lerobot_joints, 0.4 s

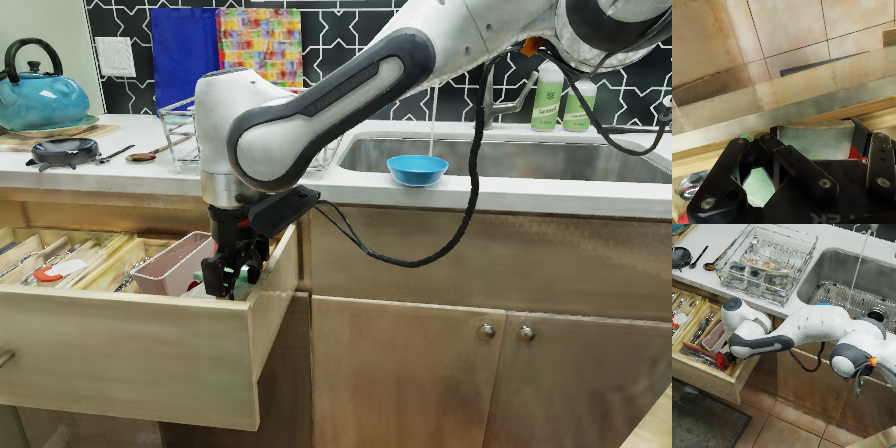R joints 22 57 17 -68 -17 125 13, 636 419 -132, 0 -1 -100, -46 89 -1, 73. Camera 40 709 271, 71 -58 -39, -63 -78 0
{"j1.pos": 22.2, "j2.pos": 56.7, "j3.pos": 16.9, "j4.pos": -68.0, "j5.pos": -16.6, "j6.pos": 124.8, "j7.pos": 12.8, "grip.pos": 82}

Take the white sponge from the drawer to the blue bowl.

{"j1.pos": 19.6, "j2.pos": 50.0, "j3.pos": 20.5, "j4.pos": -73.6, "j5.pos": -16.9, "j6.pos": 123.0, "j7.pos": 2.9, "grip.pos": 55}
